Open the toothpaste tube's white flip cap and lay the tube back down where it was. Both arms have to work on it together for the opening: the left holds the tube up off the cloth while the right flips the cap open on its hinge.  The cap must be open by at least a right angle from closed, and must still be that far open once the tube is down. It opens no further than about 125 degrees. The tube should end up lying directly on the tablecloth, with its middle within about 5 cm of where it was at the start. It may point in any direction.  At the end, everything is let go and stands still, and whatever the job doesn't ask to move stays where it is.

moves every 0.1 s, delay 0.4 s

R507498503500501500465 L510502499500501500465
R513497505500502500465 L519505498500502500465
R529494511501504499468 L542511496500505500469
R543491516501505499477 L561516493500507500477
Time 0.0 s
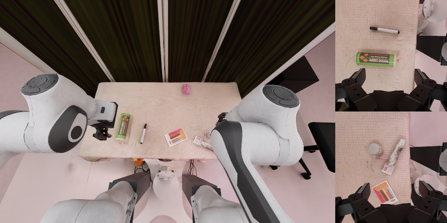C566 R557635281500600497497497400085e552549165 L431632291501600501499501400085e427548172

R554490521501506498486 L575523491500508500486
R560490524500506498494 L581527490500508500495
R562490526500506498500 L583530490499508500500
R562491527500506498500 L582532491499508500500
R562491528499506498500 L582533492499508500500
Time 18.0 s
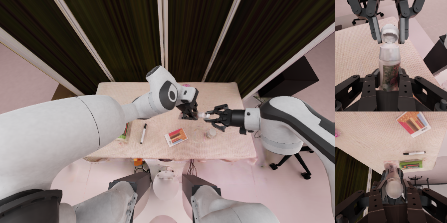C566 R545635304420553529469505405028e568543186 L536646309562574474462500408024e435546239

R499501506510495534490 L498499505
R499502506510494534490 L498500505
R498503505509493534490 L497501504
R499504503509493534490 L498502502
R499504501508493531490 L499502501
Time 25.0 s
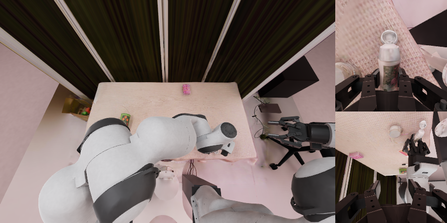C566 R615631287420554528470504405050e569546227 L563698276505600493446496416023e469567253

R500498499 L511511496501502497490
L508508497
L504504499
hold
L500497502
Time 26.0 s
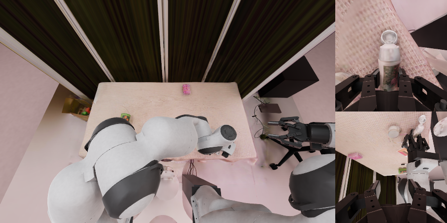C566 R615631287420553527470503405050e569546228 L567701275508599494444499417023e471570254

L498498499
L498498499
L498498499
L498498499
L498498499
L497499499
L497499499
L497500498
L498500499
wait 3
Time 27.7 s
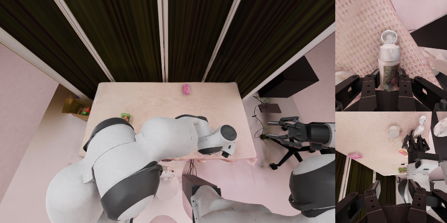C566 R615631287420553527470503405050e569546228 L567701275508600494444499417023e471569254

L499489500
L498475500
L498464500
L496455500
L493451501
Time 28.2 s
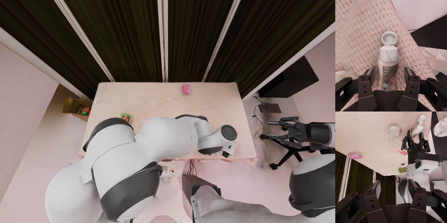C566 R615631287420553527470503405050e569546228 L566700275508600494444500417050e470568253

L490456502
L487463502498502499500
L488476500498502499500
L490486498497502500500
L493495495497503500500
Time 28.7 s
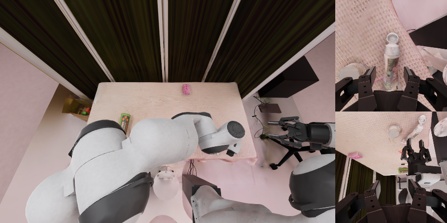C566 R615631287420553527470504405050e569546228 L567686277507600496445500416050e467563250

L496499494496503500500
L497501494496502499500
L498501495496502499500
L498501496497502499500
L499500497497502499500
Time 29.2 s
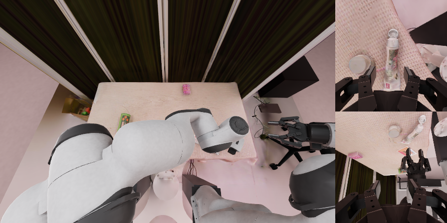C566 R615631287420553527470504405050e569546228 L564678278507600497446501416050e462558246

L499500498497502499500
hold
hold
hold
hold
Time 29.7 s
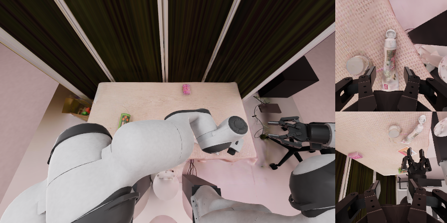C566 R615631287420553527470504405050e569546228 L563678277507600495445500417050e462557246

hold
hold
hold
hold
hold
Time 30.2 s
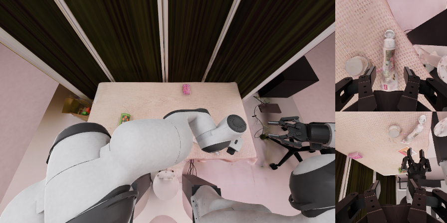C566 R615631287420553527470504405050e569546228 L563678277508599493444499417050e461557246

hold
hold
hold
hold
hold
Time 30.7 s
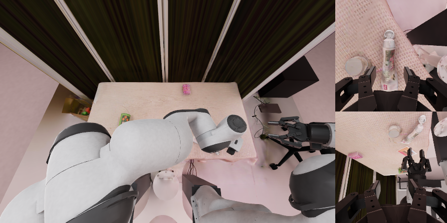C566 R615631287420553527470504405050e569546228 L563678277508599493444499417050e461557246

hold
hold
hold
hold
hold
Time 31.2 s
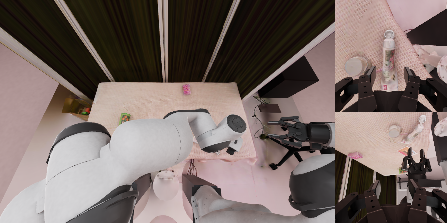C566 R615631287420553527470504405050e569546228 L563678277508599493444499417050e461557246

done
